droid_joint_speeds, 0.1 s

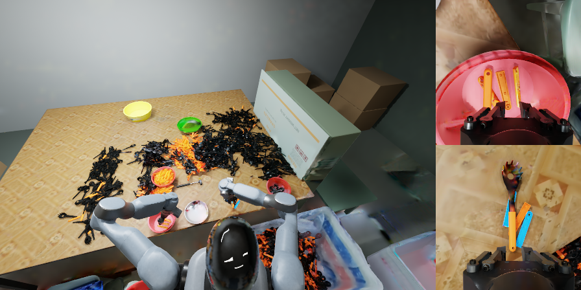R joints 18 74 -70 75 156 -17 81, 523 -61 61, 11 -21 -97, -16 -97 20, 24. L joints -39 -31 107 -101 3 29 64, 356 422 37, -9 34 -94, -94 28 19, 23. Camera -109 45 1310, 70 2 -71, 7 -100 3

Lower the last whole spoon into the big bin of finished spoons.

[-0.10, 0.02, -0.06, -0.11, -0.09, -0.03, -0.12, 0.76, -0.21, 0.10, 0.02, -0.12, 0.05, -0.02, 0.18, 0.76]
